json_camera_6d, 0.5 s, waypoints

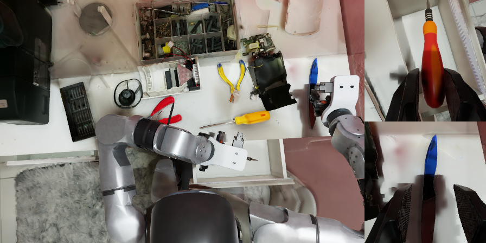R 350 -74 628, 12 -62 78, 99 -1 -15, 41. L 110 85 650, 52 17 83, -23 97 -5, 22. Camera 703, -5 -11 -99
{"right": {"position": [0.350, -0.074, 0.628], "rotation": [-0.101, -0.788, -0.607, 0.988, -0.008, -0.154], "gripper": 0.041}, "left": {"position": [0.110, 0.085, 0.650], "rotation": [0.819, 0.164, -0.549, -0.231, 0.971, -0.053], "gripper": 0.022}}

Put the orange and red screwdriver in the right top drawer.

{"right": {"position": [0.350, -0.074, 0.628], "rotation": [-0.100, -0.787, -0.608, 0.988, -0.006, -0.154], "gripper": 0.040}, "left": {"position": [0.111, 0.097, 0.716], "rotation": [0.878, 0.400, -0.262, -0.393, 0.916, 0.079], "gripper": 0.000}}
